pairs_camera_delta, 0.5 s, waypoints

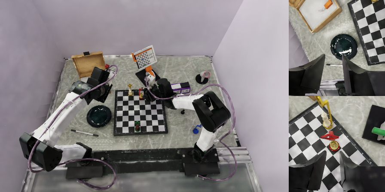R 5 -11 1023, -72 -21 66, 60 -66 45, 31. L -235 -7 850, -8 -11 99, 87 47 13, 40. Camera 953, 2 -52 -86

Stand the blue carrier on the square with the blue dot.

R: position x=+89 y=+4 z=-49 rotation rx=-5.2 ry=+9.8 rz=+8.8 grip=+1 | L: position x=+107 y=+42 z=+21 rotation rx=-5.1 ry=+14.1 rz=+14.2 grip=-1
